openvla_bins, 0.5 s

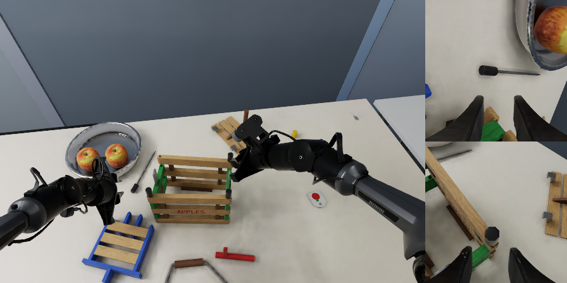R 66 43 709, -52 11 85, 68 -55 48, 30. L -257 124 747, 10 6 99, -16 -98 7, 27. Camera 746, 0 -65 -76

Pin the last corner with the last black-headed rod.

128 128 128 128 128 128 78 129 129 133 123 128 102 71
